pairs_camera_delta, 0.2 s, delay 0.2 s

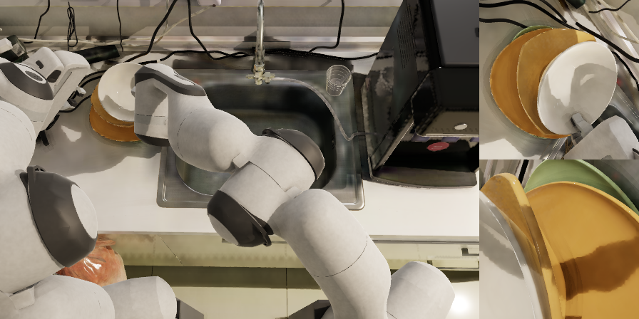R -247 -132 1218, -59 -19 78, 52 65 55, 10. L -385 -145 1019, 39 3 92, 65 -71 -25, 21. Camera 1343, -1 -38 -92

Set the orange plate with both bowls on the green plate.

R: position x=+8 y=+3 z=-10 rotation rx=-0.5 ry=+0.0 rz=+0.3 grip=+32 | L: grip=+1
